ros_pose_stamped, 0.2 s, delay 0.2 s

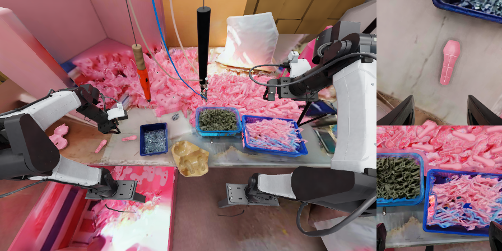R 280 -361 326, 49 -2 -87, -2 -100 1, 98. L 270 334 115, 13 -19 -97, -89 -46 -3, 52. Camera -85 -48 663, 56 3 -82, 3 -100 -2
right_pose: {position: {x: 0.2803, y: -0.3614, z: 0.3260}, orientation: {x: 0.967, y: -0.008, z: 0.254, w: 0.009}}
right_gripper: {position: 0.0982}
left_pose: {position: {x: 0.2699, y: 0.3340, z: 0.1152}, orientation: {x: 0.847, y: -0.519, z: 0.105, w: 0.048}}
left_gripper: {position: 0.0521}

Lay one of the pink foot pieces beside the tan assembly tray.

left_pose: {position: {x: 0.2660, y: 0.3281, z: 0.0931}, orientation: {x: 0.806, y: -0.582, z: 0.087, w: 0.062}}
left_gripper: {position: 0.0459}
